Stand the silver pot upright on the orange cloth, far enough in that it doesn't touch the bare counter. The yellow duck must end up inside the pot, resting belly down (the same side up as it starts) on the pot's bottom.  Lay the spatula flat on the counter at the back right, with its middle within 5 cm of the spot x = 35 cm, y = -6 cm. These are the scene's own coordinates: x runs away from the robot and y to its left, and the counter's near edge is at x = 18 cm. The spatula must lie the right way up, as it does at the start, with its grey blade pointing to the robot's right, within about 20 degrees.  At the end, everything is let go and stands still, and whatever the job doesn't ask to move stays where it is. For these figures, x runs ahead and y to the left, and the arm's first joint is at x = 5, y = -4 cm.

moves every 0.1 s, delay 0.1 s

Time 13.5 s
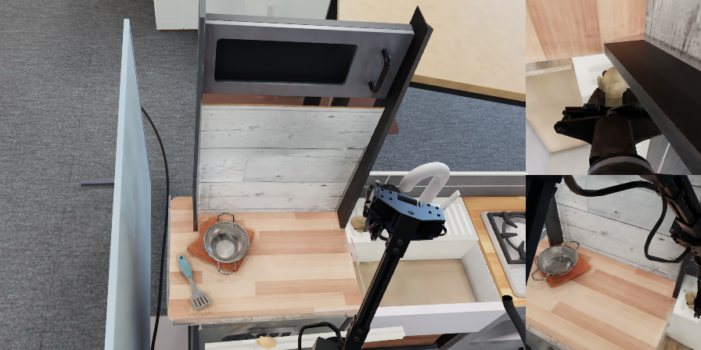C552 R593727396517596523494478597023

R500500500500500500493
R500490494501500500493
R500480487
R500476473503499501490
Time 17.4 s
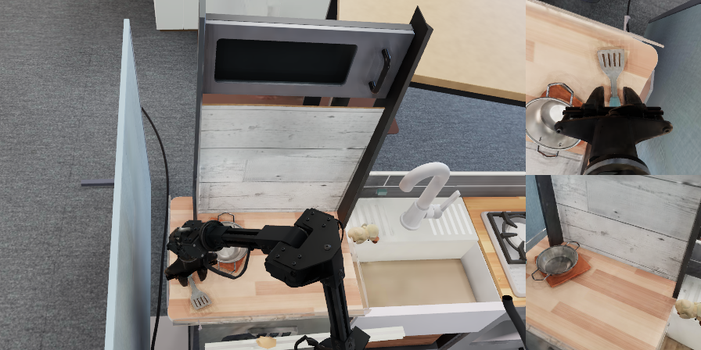C552 R498722353505600500409505459026

R497499501
R497499501
R496499501
R497499501
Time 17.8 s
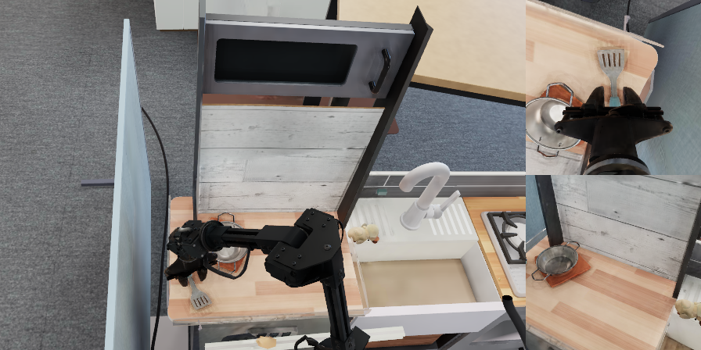C552 R497722353505600501409505459026

hold
hold
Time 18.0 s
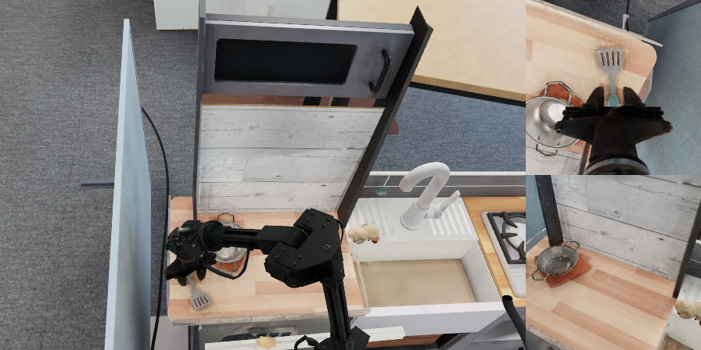C552 R497721354504600501409504459026

hold
R500503500
R500506501
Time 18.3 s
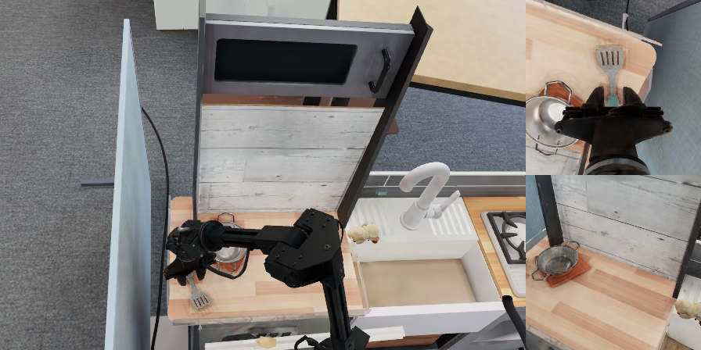C552 R497721354503600502409504459026

R501506500
R502507500
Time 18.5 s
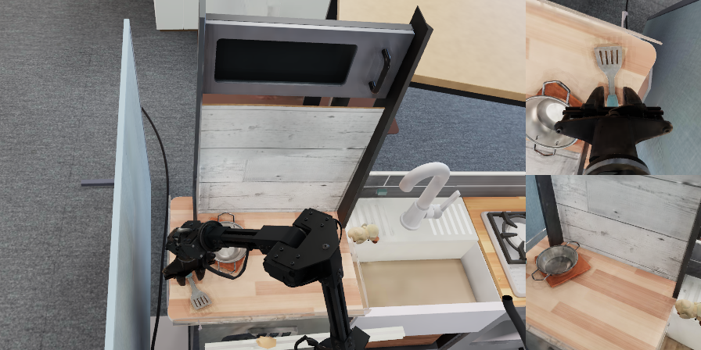C552 R497723354504600501409504458026

R501507501
R502507500
